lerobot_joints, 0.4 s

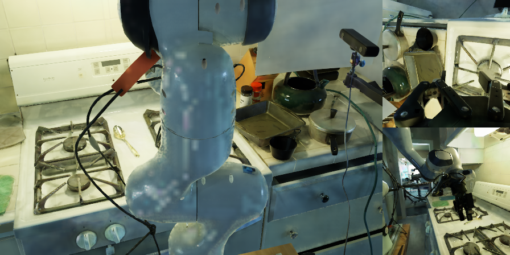R joints -15 -12 1 -144 -43 135 10, 439 -201 180, 3 -49 -87, -10 87 -49, 65. Camera -505 152 769, 81 -23 -54, -27 -96 0
{"j1.pos": -15.5, "j2.pos": -12.1, "j3.pos": 1.0, "j4.pos": -144.3, "j5.pos": -42.7, "j6.pos": 135.1, "j7.pos": 10.2, "grip.pos": 70}

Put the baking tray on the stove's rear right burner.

{"j1.pos": -19.7, "j2.pos": 10.1, "j3.pos": 0.1, "j4.pos": -132.3, "j5.pos": -75.7, "j6.pos": 144.0, "j7.pos": 31.9, "grip.pos": 52}
